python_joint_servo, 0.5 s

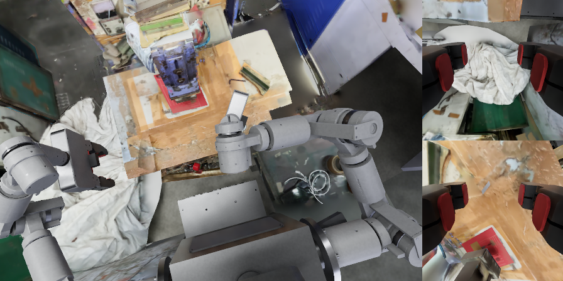R joints -152 -108 -162 -65 -87 -119 26, 470 -131 63, 28 -20 -94, -78 53 -34, 106. L joints -158 -63 136 -103 -76 127 24, 394 413 54, -3 2 -100, -100 0 3, 106. Camera 235 27 1001, 17 -4 -98, -25 -97 0
right.servo_j([-2.649, -1.876, -2.831, -1.128, -1.524, -2.079, 0.453])
right.gripper.move(0.106)
left.servo_j([-2.757, -1.091, 2.381, -1.796, -1.327, 2.216, 0.416])
left.gripper.move(0.106)

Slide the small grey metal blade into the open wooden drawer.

right.servo_j([-2.707, -1.923, -2.896, -0.652, -1.790, -2.069, 0.222])
left.servo_j([-2.756, -1.083, 2.375, -1.797, -1.328, 2.215, 0.420])
